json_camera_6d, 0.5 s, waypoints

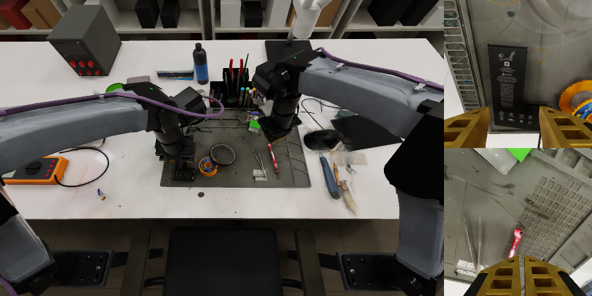R 162 -28 567, 5 54 84, 91 -36 18, 0. L -123 31 547, 1 46 89, 100 1 -2, 40. Camera 542, -1 -46 -89
{"right": {"position": [0.162, -0.028, 0.567], "rotation": [-0.401, -0.759, 0.513, 0.915, -0.362, 0.179], "gripper": 0.000}, "left": {"position": [-0.123, 0.031, 0.547], "rotation": [0.019, -0.888, 0.460, 1.000, 0.013, -0.016], "gripper": 0.040}}

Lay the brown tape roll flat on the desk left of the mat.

{"right": {"position": [0.168, -0.049, 0.535], "rotation": [-0.776, -0.546, 0.315, 0.628, -0.717, 0.302], "gripper": 0.000}, "left": {"position": [-0.108, 0.003, 0.516], "rotation": [0.176, -0.886, 0.429, 0.984, 0.150, -0.092], "gripper": 0.030}}
